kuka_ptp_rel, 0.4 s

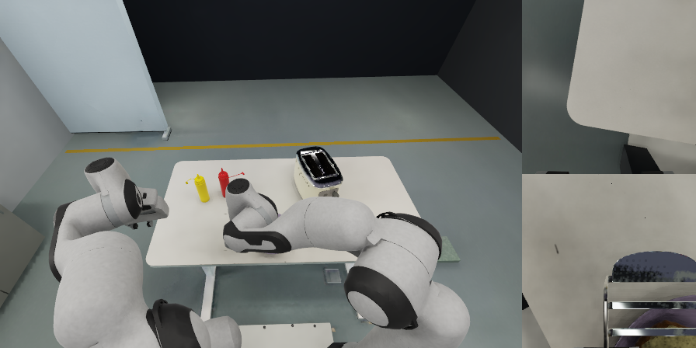R joints 27 8 18 -125 -4 134 29, 394 145 117, 2 1 -100, 89 -45 1, 2. L joints 20 -26 11 -139 5 113 63, 346 473 251, -1 0 -100, 19 -98 0, 35. Camera -83 61 961, 68 2 -74, 0 -100 -2

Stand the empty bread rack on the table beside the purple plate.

R: PTP_REL {A1 2.93, A2 6.35, A3 0.43, A4 8.41, A5 -2.40, A6 -2.28, A7 4.17}
R: GRIP(0.0)
L: GRIP(36.0)
